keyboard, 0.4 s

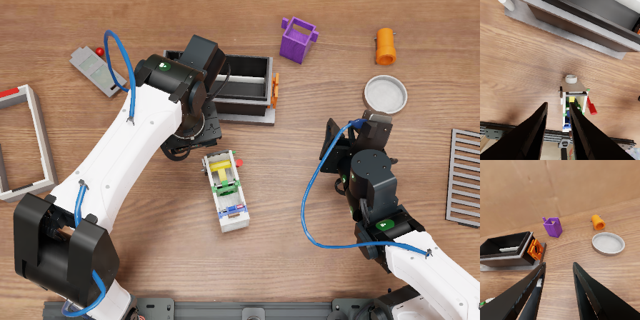R 197 751 313, -9 38 92, 97 25 -1, 40. L -76 748 280, 3 100 4, 97 -4 23, 32. Camera 895, 1 95 31, 100 -1 0

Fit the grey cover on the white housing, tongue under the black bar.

R> x1 L> a21 r7 w48 i1 e4
